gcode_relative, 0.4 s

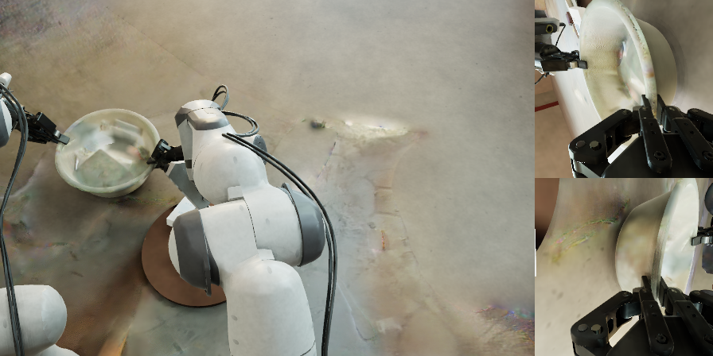R 537 318 86, -5 85 -52, -3 52 85, 14. L 500 565 96, 21 -79 -58, -5 58 -81, 12. Camera -73 -260 1145, 53 23 -82, 40 -92 0

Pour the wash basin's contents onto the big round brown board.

T1 G91 G1 X0.2 Y0.0 Z0.0 A-0.3 B-0.1 C0.0 S4.9
T2 G91 G1 X-0.3 Y-0.3 Z-0.2 A-0.1 B0.2 C0.0 S4.8
